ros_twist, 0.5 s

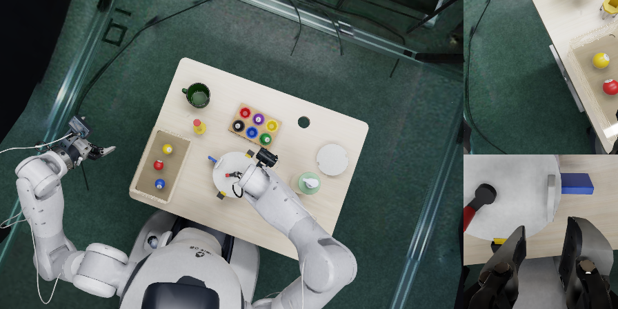R 364 -80 143, 0 1 -100, -23 -97 -1, 29. L 354 440 277, 75 -31 -59, -39 -92 -1, 126. Camera 334 -13 1535, 8 3 -100, 34 -94 0

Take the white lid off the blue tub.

right_twist: {linear: {x: -0.005, y: -0.009, z: -0.055}, angular: {x: 0.00, y: 0.00, z: 0.00}}
right_gripper: {position: 0.030}
left_twist: {linear: {x: 0.000, y: 0.000, z: 0.000}, angular: {x: 0.00, y: 0.00, z: 0.00}}
left_gripper: {position: 0.126}
